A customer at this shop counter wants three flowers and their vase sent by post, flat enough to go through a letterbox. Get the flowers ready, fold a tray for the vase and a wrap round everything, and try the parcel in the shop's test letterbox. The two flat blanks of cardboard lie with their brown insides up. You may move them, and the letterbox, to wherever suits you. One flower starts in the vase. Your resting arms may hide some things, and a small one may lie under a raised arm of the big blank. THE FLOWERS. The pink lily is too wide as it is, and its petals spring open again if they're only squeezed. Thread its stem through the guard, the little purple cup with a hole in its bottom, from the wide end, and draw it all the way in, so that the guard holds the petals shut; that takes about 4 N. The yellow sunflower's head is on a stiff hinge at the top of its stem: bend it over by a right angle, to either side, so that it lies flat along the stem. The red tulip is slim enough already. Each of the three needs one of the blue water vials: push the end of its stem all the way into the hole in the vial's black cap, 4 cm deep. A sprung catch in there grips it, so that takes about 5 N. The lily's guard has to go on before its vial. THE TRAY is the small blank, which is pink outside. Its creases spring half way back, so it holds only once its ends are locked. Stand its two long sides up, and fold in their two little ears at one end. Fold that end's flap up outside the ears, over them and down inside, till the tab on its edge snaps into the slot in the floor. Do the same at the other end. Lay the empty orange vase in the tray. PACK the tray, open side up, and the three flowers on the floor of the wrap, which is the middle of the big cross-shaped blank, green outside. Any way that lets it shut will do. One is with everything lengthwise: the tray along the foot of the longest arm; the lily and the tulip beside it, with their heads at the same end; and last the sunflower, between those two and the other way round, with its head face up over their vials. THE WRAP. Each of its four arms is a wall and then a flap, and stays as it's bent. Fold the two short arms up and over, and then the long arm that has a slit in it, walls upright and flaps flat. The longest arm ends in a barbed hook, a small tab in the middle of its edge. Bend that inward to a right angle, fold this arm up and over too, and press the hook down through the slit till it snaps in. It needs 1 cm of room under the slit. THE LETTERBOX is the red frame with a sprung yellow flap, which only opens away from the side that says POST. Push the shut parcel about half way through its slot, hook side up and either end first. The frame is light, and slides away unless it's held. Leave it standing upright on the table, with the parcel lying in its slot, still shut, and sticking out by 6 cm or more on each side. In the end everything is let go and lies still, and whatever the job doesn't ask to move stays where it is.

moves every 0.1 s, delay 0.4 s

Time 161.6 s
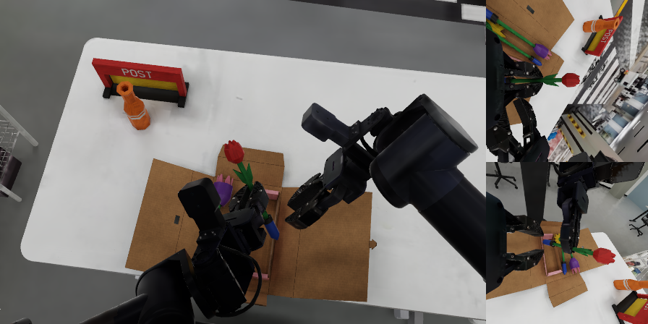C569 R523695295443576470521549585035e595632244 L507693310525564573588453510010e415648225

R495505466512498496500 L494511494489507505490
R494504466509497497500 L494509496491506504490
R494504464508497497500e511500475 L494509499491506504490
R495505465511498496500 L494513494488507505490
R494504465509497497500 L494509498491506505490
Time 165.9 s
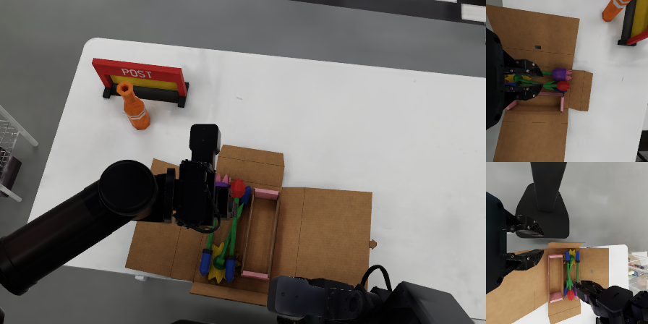C569 R519702256460591507517500599035e607637209 L490711306515597518599486493018e410637251

L482496514511497502506
L485496512510497501506
L479494522515496502505
L482497514510497502500
L484497513510497501506
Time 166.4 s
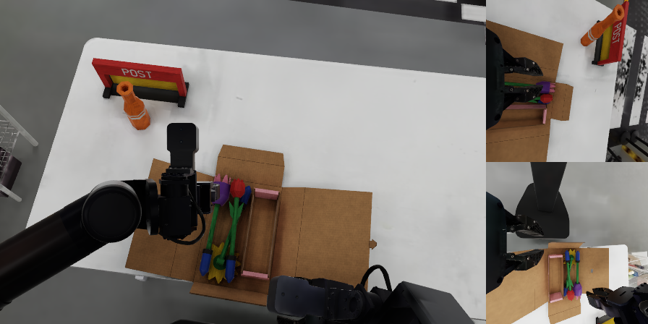C569 R519702256460591507517500599035e607637209 L480709315509591540600492496024e404635246

L478494522515496502505
L482498513510497502500
L483499512510497502506
L478495521515496502505
L482499513509497502500
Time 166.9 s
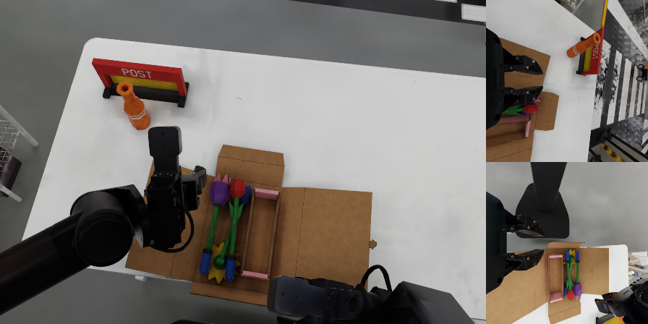C569 R519702256460591507517500599035e607637209 L471705325504580560600495500031e400634242

L482500513509497502506
L477494522515497502505
L482500513510497502500
L482501512510497502500
L479495520515496502500
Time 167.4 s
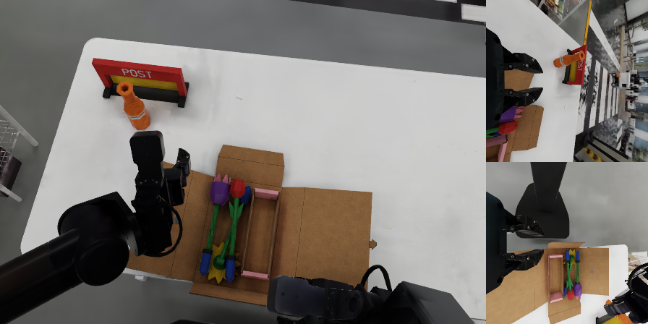C569 R519702256460591507517500599035e607637209 L462703334497565576600498505037e399635238

L481500513510496502500
L484500512509497502500
L483496516511497502500
L482498515510497502500
L488499509506498501500
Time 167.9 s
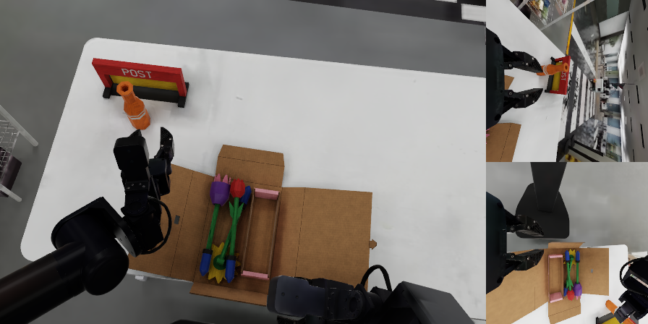C569 R519702256460591507517500599035e607637209 L452700344491545589599500511041e401637235

L490499508505498501500
L491496510507498501500
L490498509506498500500
L491498507504499500500
L492497506504499501500
